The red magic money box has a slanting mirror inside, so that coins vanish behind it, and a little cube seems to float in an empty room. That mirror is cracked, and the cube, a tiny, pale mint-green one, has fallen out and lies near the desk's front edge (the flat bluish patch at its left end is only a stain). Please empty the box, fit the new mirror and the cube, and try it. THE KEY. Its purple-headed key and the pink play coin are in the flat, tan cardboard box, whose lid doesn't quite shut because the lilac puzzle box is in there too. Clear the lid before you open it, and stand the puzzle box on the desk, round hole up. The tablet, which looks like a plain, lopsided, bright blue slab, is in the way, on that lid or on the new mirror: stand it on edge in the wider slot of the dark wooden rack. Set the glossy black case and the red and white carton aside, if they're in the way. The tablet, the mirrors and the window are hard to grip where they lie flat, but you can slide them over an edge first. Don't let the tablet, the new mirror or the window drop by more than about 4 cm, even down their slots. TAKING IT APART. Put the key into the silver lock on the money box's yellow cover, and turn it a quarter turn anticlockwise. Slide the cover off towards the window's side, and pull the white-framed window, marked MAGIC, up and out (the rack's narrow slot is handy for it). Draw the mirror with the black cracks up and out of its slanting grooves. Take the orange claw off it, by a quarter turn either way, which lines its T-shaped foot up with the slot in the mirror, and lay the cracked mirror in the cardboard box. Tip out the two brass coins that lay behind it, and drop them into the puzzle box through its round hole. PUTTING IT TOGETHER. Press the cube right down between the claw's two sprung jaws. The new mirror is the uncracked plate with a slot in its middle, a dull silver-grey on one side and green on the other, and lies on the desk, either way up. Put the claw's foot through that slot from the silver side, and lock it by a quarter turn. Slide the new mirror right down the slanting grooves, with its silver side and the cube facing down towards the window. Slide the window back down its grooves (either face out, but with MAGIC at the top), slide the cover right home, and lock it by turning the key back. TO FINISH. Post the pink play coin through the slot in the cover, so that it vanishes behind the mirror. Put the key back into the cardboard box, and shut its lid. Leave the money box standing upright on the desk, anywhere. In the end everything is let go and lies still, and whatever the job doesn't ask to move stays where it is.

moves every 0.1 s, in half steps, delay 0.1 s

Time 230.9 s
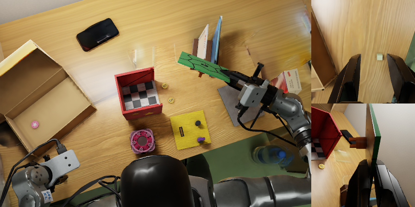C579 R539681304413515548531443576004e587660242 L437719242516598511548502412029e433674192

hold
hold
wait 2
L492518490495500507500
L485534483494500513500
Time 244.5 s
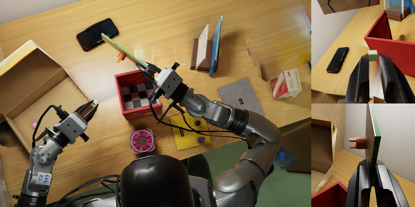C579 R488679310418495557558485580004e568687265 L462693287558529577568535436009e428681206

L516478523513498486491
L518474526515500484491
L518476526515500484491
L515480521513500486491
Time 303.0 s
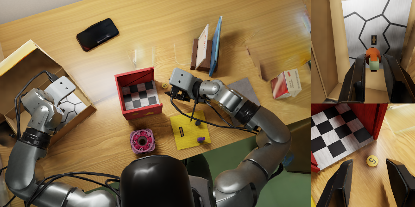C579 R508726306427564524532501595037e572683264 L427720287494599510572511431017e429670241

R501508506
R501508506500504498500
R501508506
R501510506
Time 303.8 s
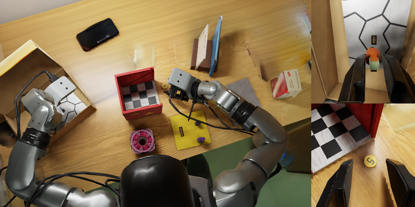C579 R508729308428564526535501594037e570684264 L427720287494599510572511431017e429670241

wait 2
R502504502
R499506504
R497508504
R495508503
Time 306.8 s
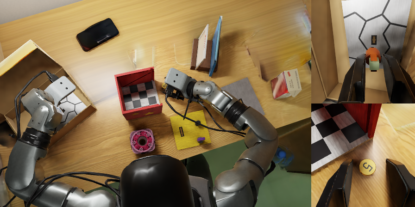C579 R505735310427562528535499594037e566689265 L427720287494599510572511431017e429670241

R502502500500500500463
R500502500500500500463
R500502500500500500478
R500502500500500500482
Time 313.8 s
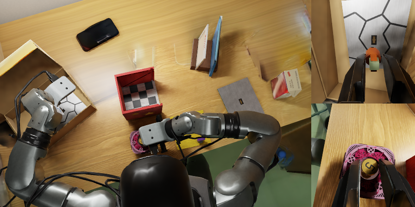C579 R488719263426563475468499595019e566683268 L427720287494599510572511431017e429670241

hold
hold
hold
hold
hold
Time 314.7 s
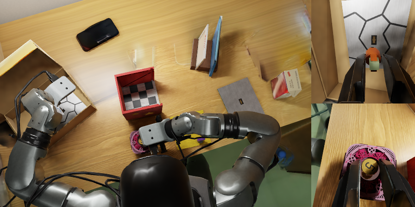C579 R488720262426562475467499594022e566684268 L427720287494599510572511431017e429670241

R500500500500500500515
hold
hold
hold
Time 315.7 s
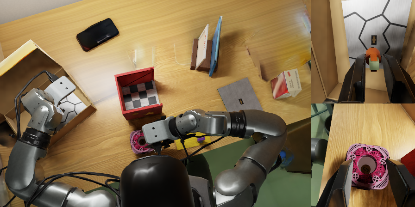C579 R491715263426563476469499595037e569680268 L427720287494599510572511431017e429670241

R530500512498518500500
R528500511498516500500
R524500514500516500506
R523502516500516500506
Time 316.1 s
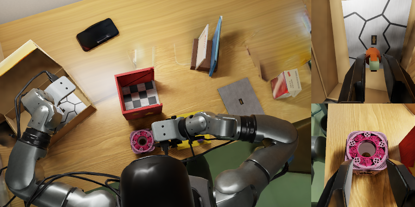C579 R497715266425564484480501598039e575678263 L427720287494599510572511431017e429670241

R525502519500518500500
R525502521500518500500
R522502522500518498500
R514500515500512500500
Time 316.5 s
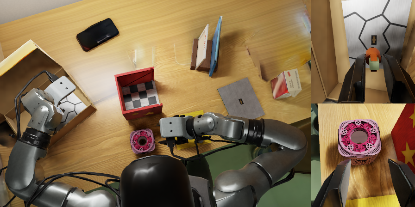C579 R502717269425565491489501599042e578676260 L427720287494599510572511431017e429670241

R515502517498512500500
R519504520498514500500
R524506527498518498500
R524506527498518498500
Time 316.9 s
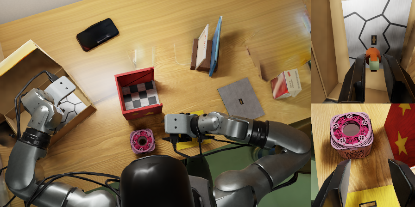C579 R505717271425566496497502600042e580675258 L427720287494599510572511431017e429670241

R526504527500518498500
R519504522500514498500
R519502522500514500505
R520504524498516500505
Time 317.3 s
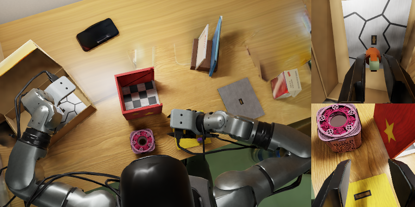C579 R509719275426567503506503600044e582673256 L427720287494599510572511431017e429670241

R526506527498518498500
R525506529500518498500
R525506529500518498500
R520504524500516498500
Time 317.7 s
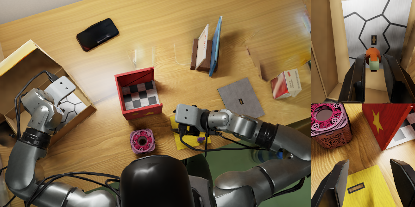C579 R512720279427567509515504599047e583672254 L427720287494599510572511431017e429670241

R520502524500516498500
R524504525500516498500
R528506527500518500500
R527504529500520500500
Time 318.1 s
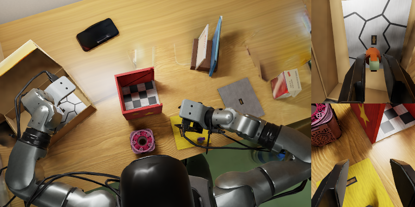C579 R516721282428568515523504597047e583671253 L427720287494599510572511431017e429670241

R527504529500520498500
R522502524500516498500
R524504525500516498505
R526504525500516498505
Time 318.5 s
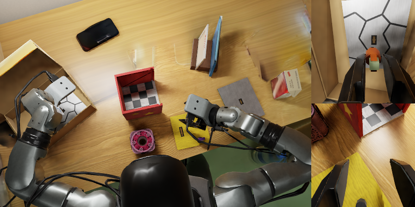C579 R519722286430569521532504595048e584670252 L427720287494599510572511431017e429670241

R530504528500518498500
R530504528502518498500
R531504530502520498500
R526502525502516498500
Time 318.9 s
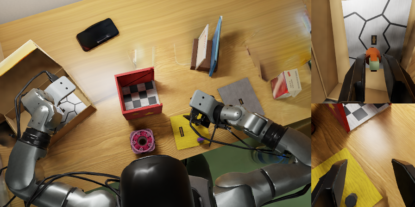C579 R524723290433569527541504591051e585670251 L427720287494599510572511431017e429670241

R526502525500516498500
R528502525500518500500
R534504526500520498500
R534504528502520498500
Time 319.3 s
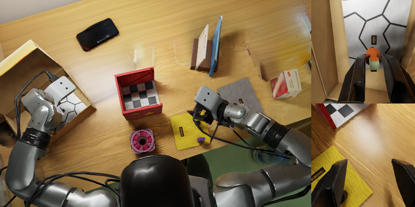C579 R528724293436569533549504587051e585670250 L427720287494599510572511431017e429670241

R534502528502518498500
R528502525502516498500
R528502523502516498506
R530502524502518498506
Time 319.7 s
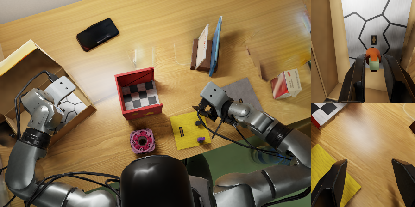C579 R532725297440570540558503582054e585670249 L427720287494599510572511431017e429670241

R532502526502520500500
R534502526502520498500
R536502529502520498500
R529500521502516498500
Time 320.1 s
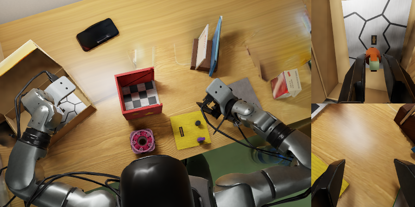C579 R537726300444570545565503576056e585670249 L427720287494599510572511431017e429670241

R529500521502516500500
R531500522502516500500
R536502527502518498500
R534502526502520498500
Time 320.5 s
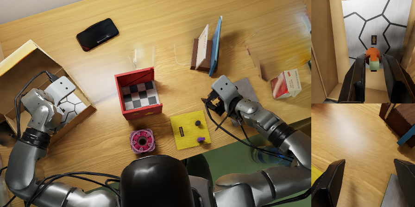C579 R541727303448570550571503570056e586670248 L427720287494599510572511431017e429670241

R534502524502520498500
R529500519502516500500
R529500519504516501505
R531500522504518501505
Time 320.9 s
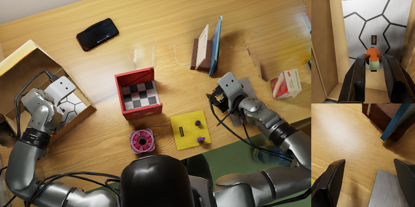C579 R546728307453569555578502563058e586671248 L427720287494599510572511431017e429670241

R533500522502518498500
R533500522502518498500
R531500520502516498500
R529498519502514498500
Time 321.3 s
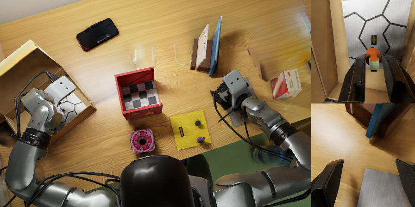C579 R550729309458569559582502557061e586671248 L427720287494599510572511431017e429670241

R526498515502512498500
R524498514502512498500
R522498514504512501500
R522498514502512500500
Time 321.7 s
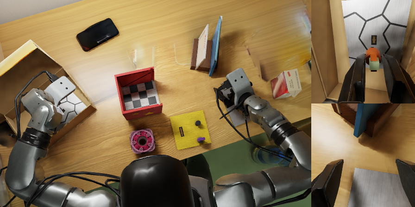C579 R553730311462569562586501552061e586672248 L427720287494599510572511431017e429670241

R520496514502510498500
R520496512502510498500
R518496511502508498500
R516496511502508500500
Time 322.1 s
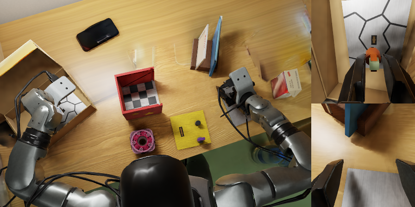C579 R555730312465568564588501548061e585673248 L427720287494599510572511431017e429670241

R516498511502508498500
R516496511502508498500
R516494511502508498500
R516494511502508500500
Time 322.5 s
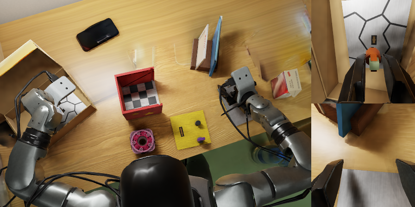C579 R557731313467568565589501545061e585673248 L427720287494599510572511431017e429670241

R514494511502508500500
R514496511502508498500
R514496511504506499500
R516496511504506499500
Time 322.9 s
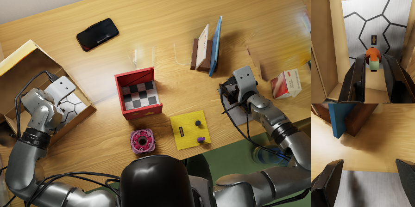C579 R558731314468568566591501542061e585673248 L427720287494599510572511431017e429670241

R516494511502506498500
R517496509502508498500
R513496506502506498500
R511494508
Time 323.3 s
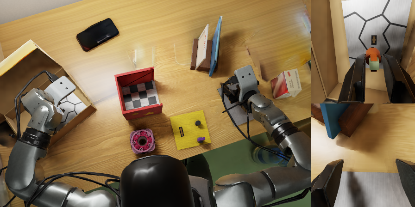C579 R559731315470567567592501540061e585674248 L427720287494599510572511431017e429670241

R509494506
R509494506
R507494505
R508494503
R507494505
R507494505
R507494505
R507494505
R507494505
R508494503
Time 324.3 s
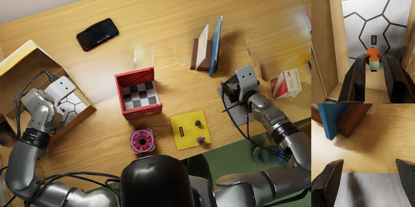C579 R559731315470567568592501539061e585674248 L427720287494599510572511431017e429670241

R506496503
R504498501
R504500501
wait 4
R502502500
R502506500
R500508502
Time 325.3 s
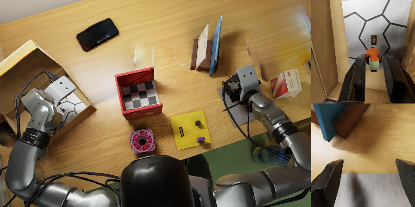C579 R560731316472567569592500538061e585674248 L427720287494599510572511431017e429670241

R498510502
R498510502
R498508502
R498506500
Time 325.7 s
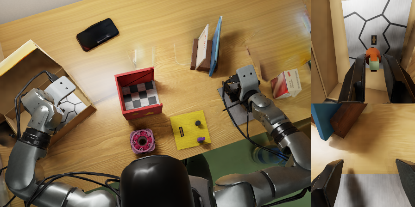C579 R561732316472567569593500538061e585675248 L427720287494599510572511431017e429670241

R498506500
R496508501
R498510500
R498510500
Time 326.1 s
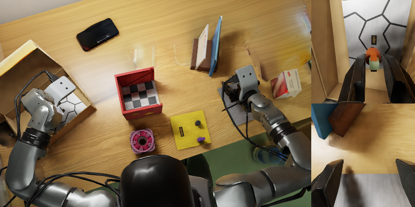C579 R561733316472567569593500537061e585676248 L427720287494599510572511431017e429670241

R498508500
R496510499
R496510499
R496510499
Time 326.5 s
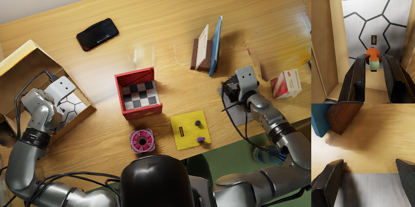C579 R561735316473567569593500537061e584677248 L427720287494599510572511431017e429670241

R498508502
R498508500
R498510498
R497514495
